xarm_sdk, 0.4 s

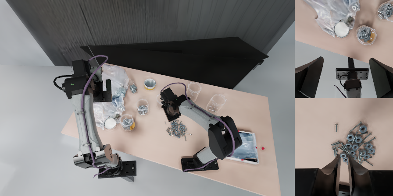R 252 -95 92, 26 7 -96, 32 -95 2, 14. L 271 269 326, 48 -1 -88, -2 -100 0, 87. Camera -125 49 954, 53 -1 -85, -5 -100 -2
right.set_servo_cartesian([251.8, -94.9, 91.9, 179.0, -15.8, 18.8])
right.set_gripper_position(134)
left.set_servo_cartesian([271.0, 268.6, 326.4, 179.7, -28.7, -1.0])
left.set_gripper_position(850)

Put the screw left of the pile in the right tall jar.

right.set_servo_cartesian([266.8, -70.6, 39.8, 179.7, -23.0, 14.9])
right.set_gripper_position(133)
left.set_servo_cartesian([270.9, 268.6, 326.4, 179.7, -28.7, -0.9])
